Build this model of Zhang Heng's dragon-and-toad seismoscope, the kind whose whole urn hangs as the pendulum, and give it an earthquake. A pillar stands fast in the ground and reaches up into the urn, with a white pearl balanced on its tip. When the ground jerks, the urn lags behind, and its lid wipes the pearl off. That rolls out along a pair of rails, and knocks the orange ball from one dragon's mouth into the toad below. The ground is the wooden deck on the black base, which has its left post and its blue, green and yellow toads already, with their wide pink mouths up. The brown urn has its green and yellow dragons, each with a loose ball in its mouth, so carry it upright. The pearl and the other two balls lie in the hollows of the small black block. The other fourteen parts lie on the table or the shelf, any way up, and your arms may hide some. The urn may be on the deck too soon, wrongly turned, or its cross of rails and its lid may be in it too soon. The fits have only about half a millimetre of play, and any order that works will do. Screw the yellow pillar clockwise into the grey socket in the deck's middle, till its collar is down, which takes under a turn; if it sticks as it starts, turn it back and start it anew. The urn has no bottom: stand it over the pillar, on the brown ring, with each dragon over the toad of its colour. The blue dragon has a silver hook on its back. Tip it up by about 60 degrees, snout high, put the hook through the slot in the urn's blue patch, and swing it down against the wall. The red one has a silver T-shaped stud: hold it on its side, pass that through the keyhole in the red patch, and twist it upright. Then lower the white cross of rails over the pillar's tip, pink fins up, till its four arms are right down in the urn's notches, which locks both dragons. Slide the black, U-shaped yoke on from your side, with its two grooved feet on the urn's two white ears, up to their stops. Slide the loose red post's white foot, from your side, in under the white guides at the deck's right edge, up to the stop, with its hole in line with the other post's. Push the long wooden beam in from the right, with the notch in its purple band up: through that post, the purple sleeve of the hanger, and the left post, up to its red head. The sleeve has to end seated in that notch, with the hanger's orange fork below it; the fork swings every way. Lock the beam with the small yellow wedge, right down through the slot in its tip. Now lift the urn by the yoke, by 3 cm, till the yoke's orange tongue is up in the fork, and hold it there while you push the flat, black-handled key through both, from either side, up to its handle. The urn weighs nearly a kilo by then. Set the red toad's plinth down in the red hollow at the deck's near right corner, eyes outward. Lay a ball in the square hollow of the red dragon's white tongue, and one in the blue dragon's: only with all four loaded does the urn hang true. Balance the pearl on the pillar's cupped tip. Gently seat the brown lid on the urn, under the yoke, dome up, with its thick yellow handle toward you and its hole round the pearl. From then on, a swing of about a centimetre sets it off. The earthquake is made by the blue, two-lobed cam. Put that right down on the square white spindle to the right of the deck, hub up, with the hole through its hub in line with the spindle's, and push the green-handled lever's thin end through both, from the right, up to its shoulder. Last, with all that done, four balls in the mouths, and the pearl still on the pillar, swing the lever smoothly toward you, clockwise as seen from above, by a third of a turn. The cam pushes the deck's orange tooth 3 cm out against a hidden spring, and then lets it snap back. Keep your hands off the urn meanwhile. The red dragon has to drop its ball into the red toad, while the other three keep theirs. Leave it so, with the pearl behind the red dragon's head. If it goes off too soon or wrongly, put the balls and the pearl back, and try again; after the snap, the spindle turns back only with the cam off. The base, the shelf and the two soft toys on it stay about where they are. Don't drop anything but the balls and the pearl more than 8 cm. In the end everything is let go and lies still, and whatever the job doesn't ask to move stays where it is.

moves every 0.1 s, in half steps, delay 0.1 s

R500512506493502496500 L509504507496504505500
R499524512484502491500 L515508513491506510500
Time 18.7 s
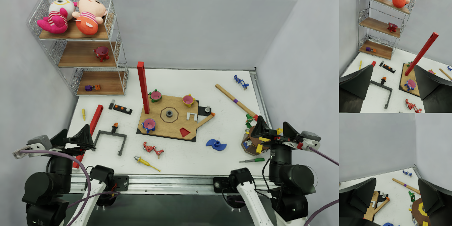C559 R595636328520476595598515483087 L426641321489485598594468506086

R504556528459506484462 L536520535476516525500
R508586544438510478462 L555532557462524537500
R523618550410514479472 L571546580447536547500
R541644547393520480500 L576554590438546549500
R553658517383522494500 L576562590436556542500
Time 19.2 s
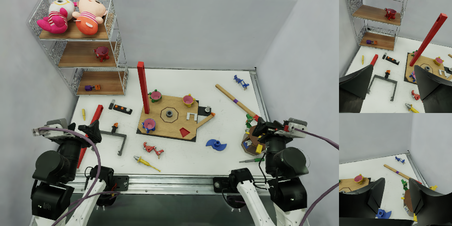C559 R601650335534510593594497466049 L433649334500511599599486501086

R534660497380508512500 L572568585436560534500
R520652464383502531500 L554566573441558519500
R524642436386510545500 L557558564448564508500
R514620421399512557500 L544534544465552498500
R500600419411512566500 L527516528480536496500
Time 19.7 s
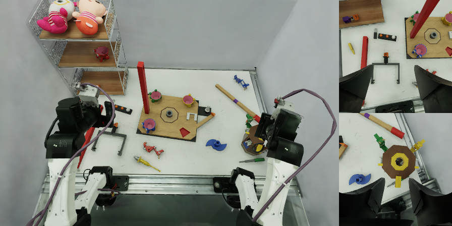C559 R612679332536576554590485460049 L440666352521556580597493479086

R489578435435510561500 L523492507497526497500
R487562451454510552500 L521472493507518498500
R481546472476504535500 L513464491513512497500
R480532482490500520500 L510468493511510497500
R480524488496498513500 L508472492509508498500
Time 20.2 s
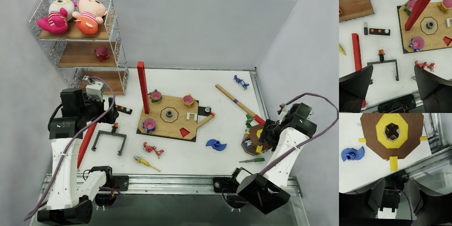C559 R613691325516596524589497454049 L442669354528561574595490471086

R484516491497498510500 L508472494509508498500
R487506494500498506500 L508474494509506498500
R489504495 L505482495507504498500
R489504495 L503494497
R489504495
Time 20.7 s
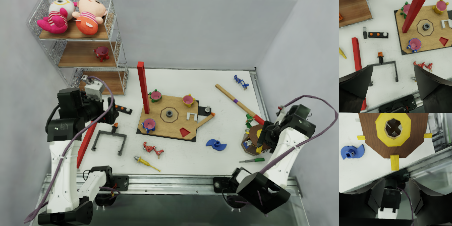C559 R613693324513596523589498454049 L443665353532557576594490468086

R491504495 L499502504
R493502496 L497502503
R495502496 L497502503
R497502497 L497502503
hold
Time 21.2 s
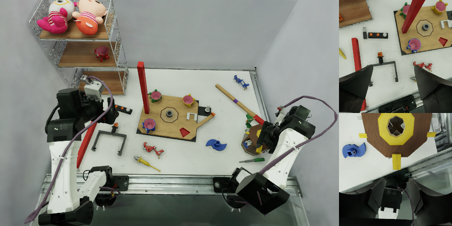C559 R611693324511597523589500455049 L443666354532557576594490468086

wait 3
R503502505
R504506507501500498500
R506522514
R511536520503498497500
R514548525
R517550528505500495500
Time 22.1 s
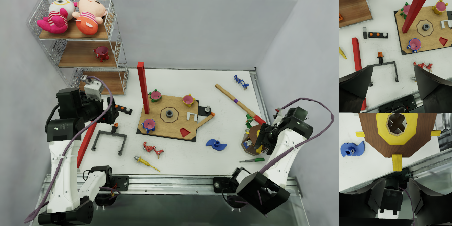C559 R611698323509597521589501455049 L443666354532557576594490468086

R517544528506500493500
R515536527506500493500
R514524525506500493500
R511514522505500495500
R511506520504500495500
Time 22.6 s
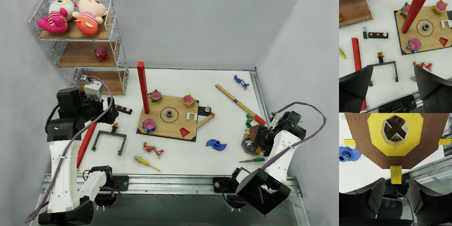C559 R612706325509597521590501456049 L443666354532557576594490468086

R508502517
R506502514
R506502514
R507502512
R506502510
